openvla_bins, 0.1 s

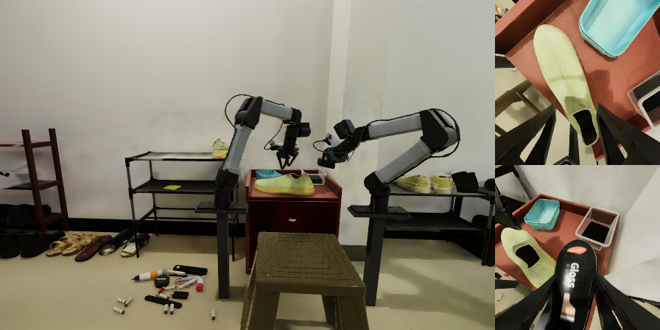R 381 -14 1156, -32 45 83, 91 -8 40, 48. L 189 0 1191, -12 93 36, 63 -21 75, 59. Camera 360, 0 -98 -19

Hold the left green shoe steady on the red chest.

123 128 129 128 126 128 21 112 132 133 122 142 128 46
